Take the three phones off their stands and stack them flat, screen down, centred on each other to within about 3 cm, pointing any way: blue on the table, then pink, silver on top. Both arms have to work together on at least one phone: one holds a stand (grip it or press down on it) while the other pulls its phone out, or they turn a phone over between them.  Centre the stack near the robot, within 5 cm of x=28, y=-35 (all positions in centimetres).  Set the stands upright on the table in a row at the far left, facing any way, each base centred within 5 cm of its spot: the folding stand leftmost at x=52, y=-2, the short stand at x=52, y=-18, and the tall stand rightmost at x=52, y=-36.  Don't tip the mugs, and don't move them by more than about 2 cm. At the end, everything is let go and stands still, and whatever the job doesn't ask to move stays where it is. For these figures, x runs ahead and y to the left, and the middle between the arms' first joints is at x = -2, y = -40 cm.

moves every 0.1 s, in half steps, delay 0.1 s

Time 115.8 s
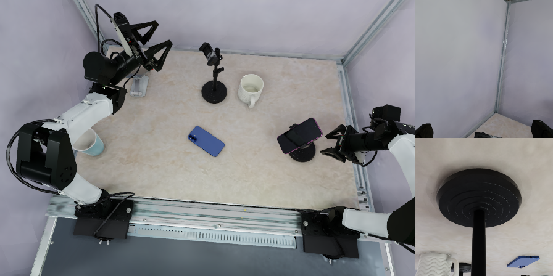C568 R607691322458588524457504410060 L471618377581467549548488413091

R487500489495498508500
R487500489495498508500
R487500489495498508500
R487500489495498508500
R487500489495498508500
R489500489494498506500
R491500491494500504500
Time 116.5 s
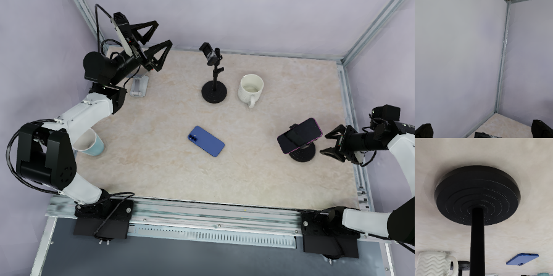C568 R606691322456587523457503410060 L471618377581467549548488413091

R493500490
R496500494
R496500494
R490506501503500512500
R482512507508498524500
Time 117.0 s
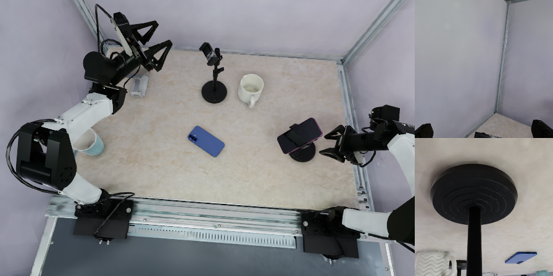C568 R605691321455587523457501410060 L471618377581467549548488413091

R475522516513498535500
R472524528521498541500
R473522536523500534500
R473516538524500524500
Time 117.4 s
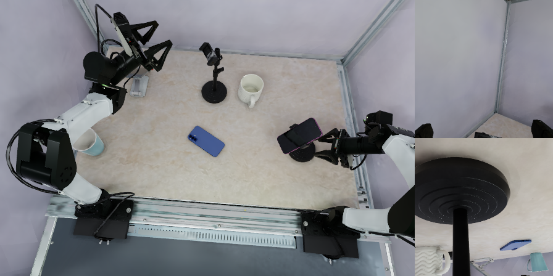C568 R601696321442578522458494410060 L471618377581467549548488413091

R479506538521500517500
R484504533517502509500
R484504529512500505500
R484506523508500503500
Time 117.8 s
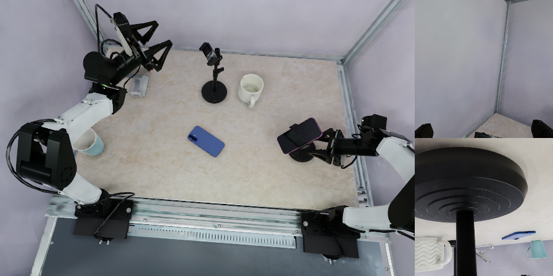C568 R598699324436572528458497409060 L471618377581467549548488413091

R487506519506502502500
R489508517506502502500
R487508517
R489506517
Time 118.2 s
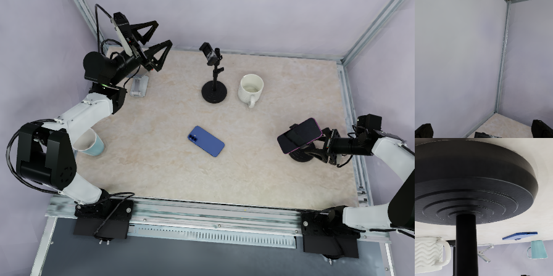C568 R596701325435571528458498409060 L471618377581467549548488413091

R493504517504502502482
R497500514504502502482
R499498510504502502489
R499498508
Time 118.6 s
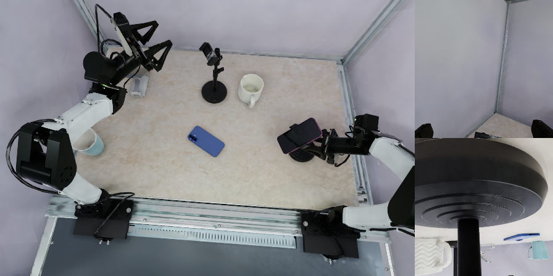C568 R595702326435571529458499409043 L471618377581467549548488413091

R498496506
R498496506
R498496506
R498496506
R498496506
R498496506
R498496506
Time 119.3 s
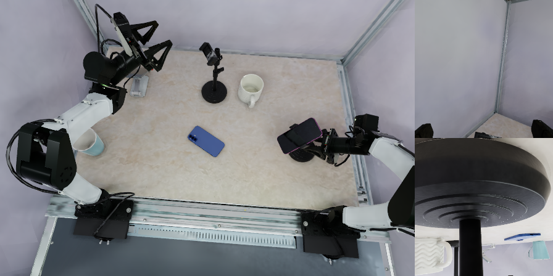C568 R595702327435570530458499409043 L471618377581467549548488413091

R498498504
hold
hold
hold
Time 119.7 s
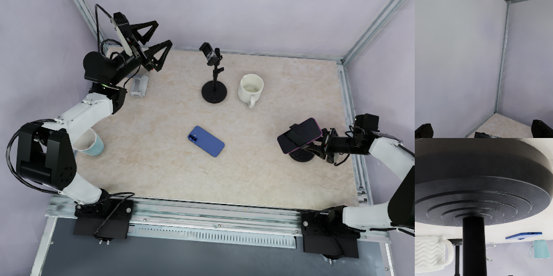C568 R595701327435570531457500410042 L471618377581467549548488413091

hold
R498498500500500500460
R498498500500500500460
R500500500500500500476
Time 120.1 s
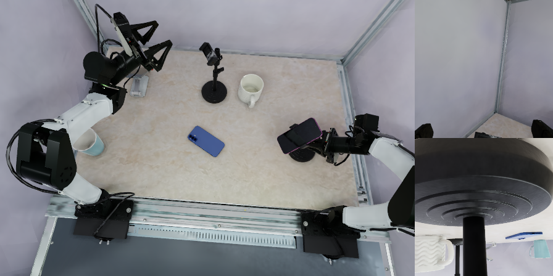C568 R595701327435570531457500410020 L471618377581467549548488413091

R500500500500500500485
R500500500500500500485
R500500500500500500485
R498494502 L517512489496500504500
R496488504504500502490 L534522475493500509500
R495478508506500504490 L565546451487500517500
R495466510506500506490 L585564430480498524500
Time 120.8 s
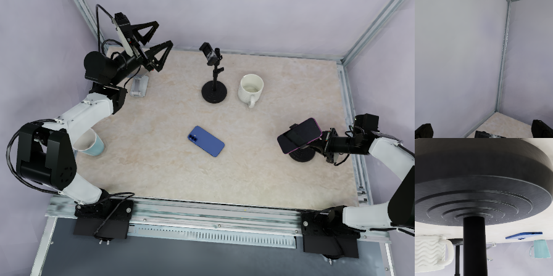C568 R595701327435570531457500410016 L472619377581469550549488413091

R493442511508498505490 L596574411478498530500
R493418513508498505490 L590580411478496534500
R478384524511494507490 L580590418477492536500
R465352539513488507490 L575604422475492540500
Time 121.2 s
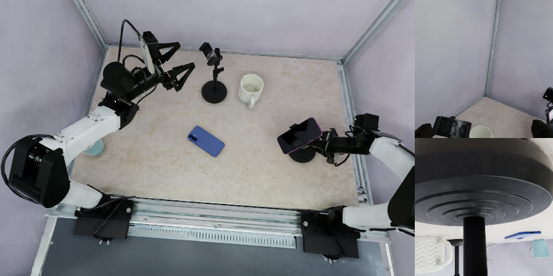C568 R594700327435570529457497410016 L488626363586482548546487412091

R435356569517478507490 L572610421473492544500
R412378589517472507490 L568610417475492546500
R394422594511470509490 L564608413475492548500
R391460594505470510490 L560608409477494548500
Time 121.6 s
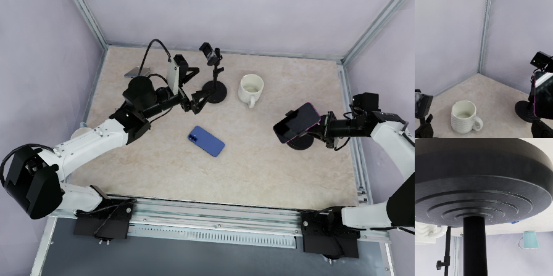C568 R585686336432570524469502405016 L502638350588503548548485414091

R398490582505472510490 L556608410478494550500
R403500575511470509490 L554602412480494550500
R432510557515476509490 L556596416482494549500
R455516547519482509490 L563596423484494551500
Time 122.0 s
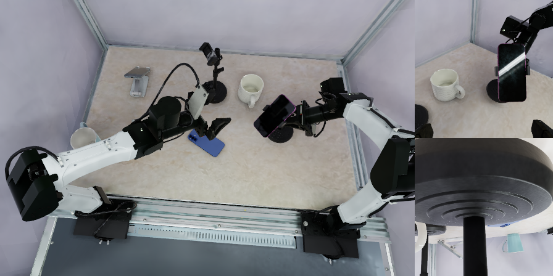C568 R569694345429570507485494401016 L513652334585528545550487414091

R479508538523488510490 L564606443484490553500
R489498537523492510490 L563612461484488555500
R492494529521494509490 L554600494487484545500
R495500520515496507490 L545586515492484533500
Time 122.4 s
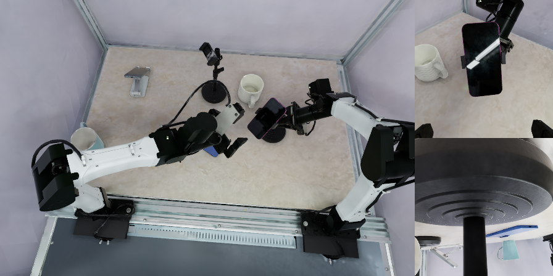C568 R566701347429570504490496401016 L526665325576549543552493415091

R499504510508498503490 L530564522495488520500
R500508504 L523546518497492512500
R502510502502500500490 L519526513498496506500
R504512500 L517514509
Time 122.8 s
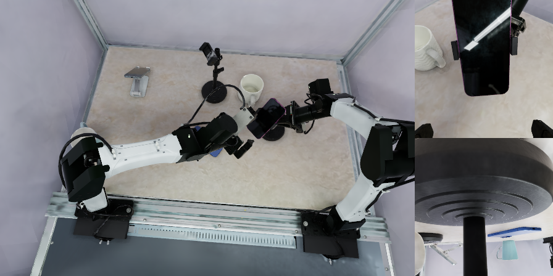C568 R566701349428569506491500400016 L532675328568559544557497418091

R504512500 L512508503
R504512498 L506504500
R506512498 L504502500
R506512498
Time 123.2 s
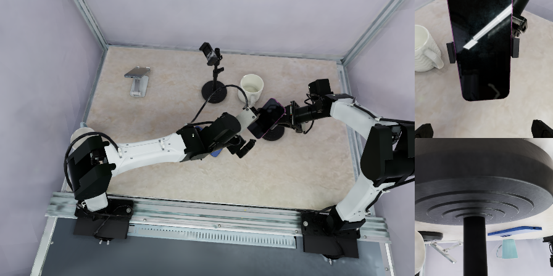C568 R566701349428569507491501400016 L534677328567560544557497418091

R506512498
R506512498
R506512498
R506512498
R506512498
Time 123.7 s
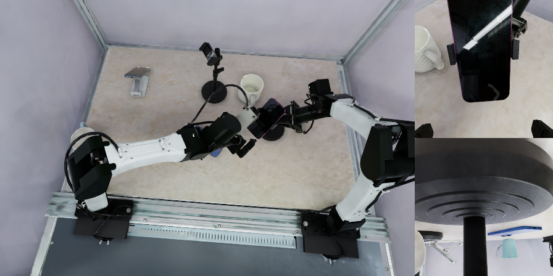C568 R566701349427568507491501400016 L534676329567559544557497418091

R506512498 L500502496
R506512498
R506512498
R506512498
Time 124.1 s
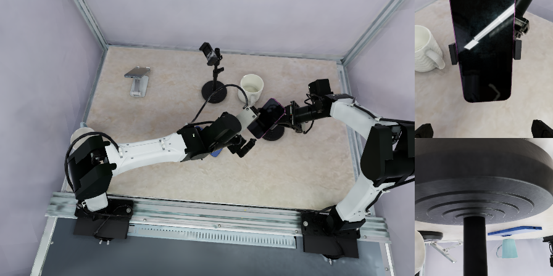C568 R566701349427568507491501400016 L534677329567559545558497418091

R504508500 L506506502500498500500
R500502500500500500490 L514512505
L525520508500496498500
L531526510
L535526512502496498500
L539518513502496496500
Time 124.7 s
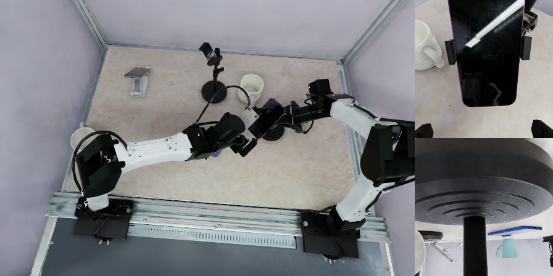C568 R566701349427568507491501400016 L536681331564561546560498420091

L541512515504498494500
L541510513503498492500
L537510513503500492500
L535510516502500494500
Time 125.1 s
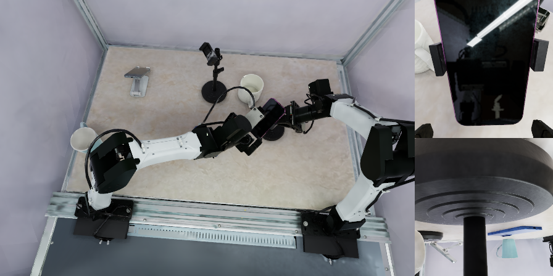C568 R566701349427568507491501400016 L541686334563561547561498421091

L533506514502500494500
L531504516502500494500
L525504512
L523506512
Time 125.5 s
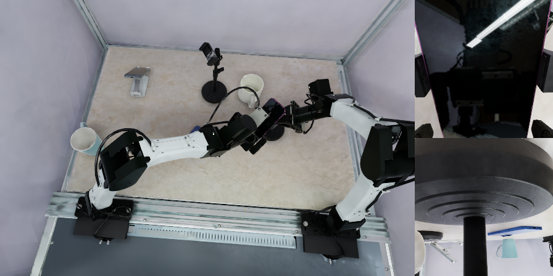C568 R566701349427568507491501400016 L545688336564561548561498421091

L517502509
L512496505
L508492501
L508490499502502496500
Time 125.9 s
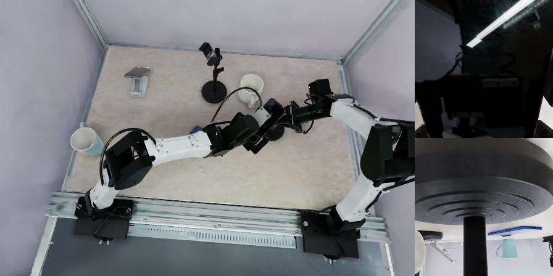C568 R566701349427568507491501400016 L547690336564561548561498421091

L508492499502502496460
L506492502502502496460
L506492502502502496460
L506492502502502496460
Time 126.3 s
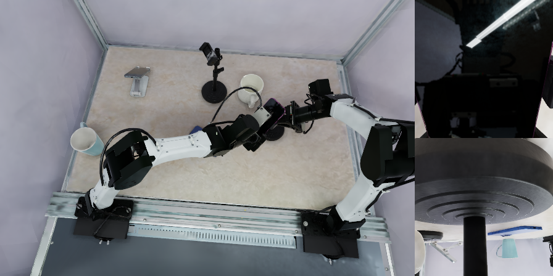C568 R566701349427568507491501400016 L547690336564561548561498421071

L506492500502502496460
L506492500502502496460
L504486498
L502478496
L498470494
L495460490
L491450489
L487442487
L483432487
L479422485
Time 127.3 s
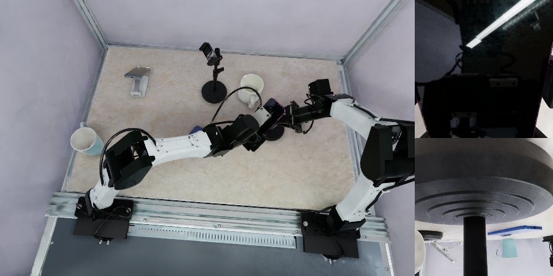C568 R565701349427568507491501400016 L547690336564561547561498421071

L479414483504502494490
R506502502 L481404483503502492490
R508502501 L483396483505502490490
R508502501 L485386485507502487490
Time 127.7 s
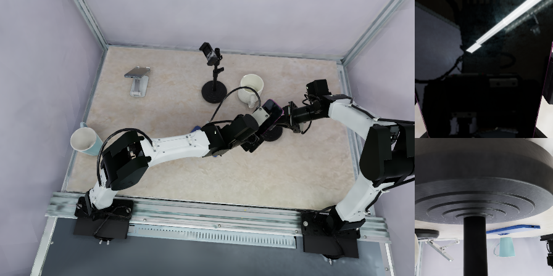C568 R563701348426567506493501400016 L544689335561565546561498421071

R510502503 L489388487509500485490
R510502503 L491384491511500483490
R510502505 L495382492511500481490
R510502505 L495380492513500479490
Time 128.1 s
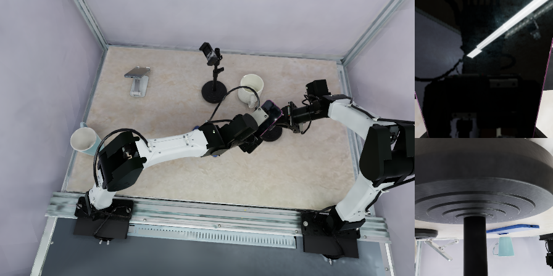C568 R563701348426567506493501400016 L542688333559567544561499421071

R510502505 L498380494513500479490
R510502505 L498386496513500479490
R510502505 L498404494509500483490
R510502505 L495414492509500485490
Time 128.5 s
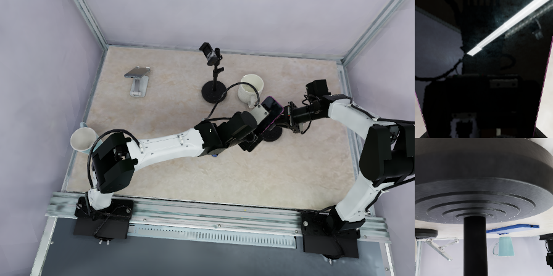C568 R563701348426567506493501400016 L542681333561565546561498421071

R510502505 L497420492507500485490
R510502505 L502416494509500483490
R508502503 L504414494509500483490
R506502502 L504416496509500483490
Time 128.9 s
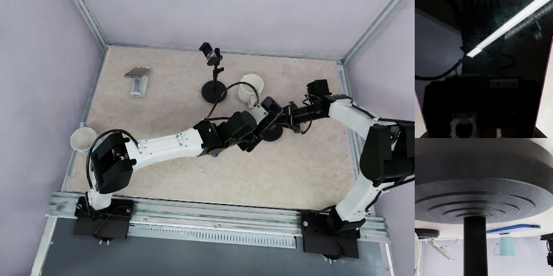C568 R564701349426567506493501400016 L541681332560566545561499421071

R504502502 L504416496509500483490
R504502502 L506414496509500481490
R504502502 L508412497511500481490
R504502502 L508412497511500481490
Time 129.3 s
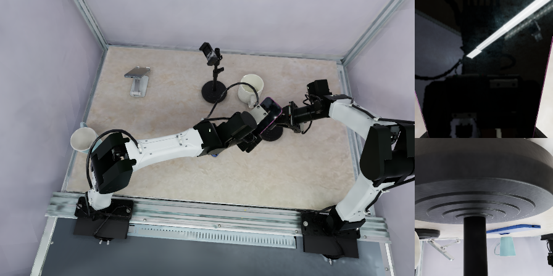C568 R564701349426567506492501400016 L540681332560566545561499421071

R504502502 L508412497511500481490
R504502502 L508412497509500481490
L508414495509500481490
L508414495509500481490
L508416495509500481490
L508416495509500481490
L508416497509500479490
L508416497509500479490
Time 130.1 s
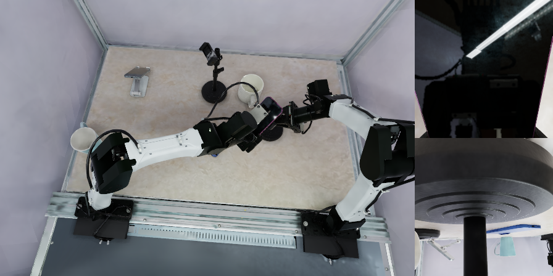C568 R564701349426567506492501400016 L540681332560566545561499421071

L508420497509500481490
L508430497509500483490
L508440499507500485490
L508442499507500485490
